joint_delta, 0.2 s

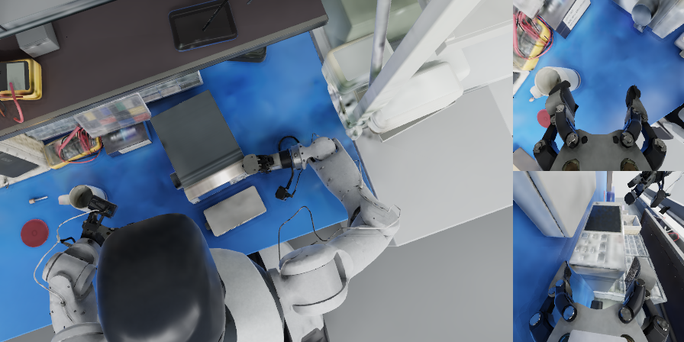R joints -72 -40 53 -68 -134 30 -73, 335 -196 58, 11 99 -13, 2 13 99, 101. L joints 108 -68 -95 -140 62 -28 -74, 307 207 142, 51 -33 -80, -67 -74 -12, 91. Camera 103 -164 1394, 16 -5 -99, -32 -95 -1

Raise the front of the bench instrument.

R498505499490493497511485 L463505582498525507451493
